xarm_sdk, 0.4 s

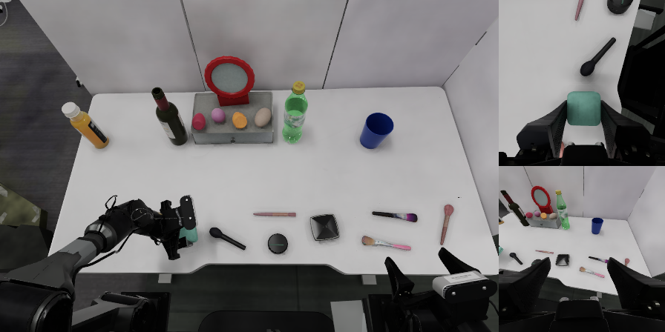R 98 -274 240, 86 19 -46, 19 -98 -6, 99. L 187 217 52, 7 -30 -95, -96 -26 1, 53. Camera 0 9 854, 43 5 -90, 2 -100 -5
right.set_servo_cartesian([98.4, -273.9, 240.3, -172.5, -62.1, 4.1])
right.set_gripper_position(850)
left.set_servo_cartesian([187.3, 217.0, 51.7, 179.6, -17.9, -74.7])
left.set_gripper_position(453)

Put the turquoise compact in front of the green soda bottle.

left.set_servo_cartesian([192.2, 217.5, 58.9, 180.5, -18.2, -74.7])
left.set_gripper_position(411)
